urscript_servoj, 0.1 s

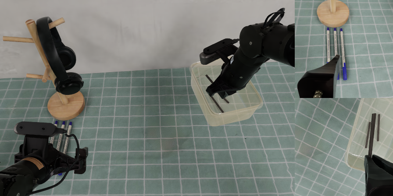R joints 18 117 -87 5 50 -14, 427 -149 127, 18 9 -98, 49 -87 1, 4. L joints -9 85 -16 1 -17 -2, 287 256 99, 65 -10 -75, -13 -99 2, 99. Camera 35 38 641, 60 2 -80, -1 -100 -4
servoj([0.3198, 2.0477, -1.5162, 0.0877, 0.8737, -0.2442]) # right
rq_move(245) # right
servoj([-0.1594, 1.4773, -0.2739, 0.0094, -0.2956, -0.0287]) # left
rq_move(1) # left

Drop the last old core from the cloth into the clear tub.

servoj([0.2626, 2.1419, -1.6468, 0.0613, 0.9242, -0.1644]) # right
rq_move(255) # right
rq_move(0) # left
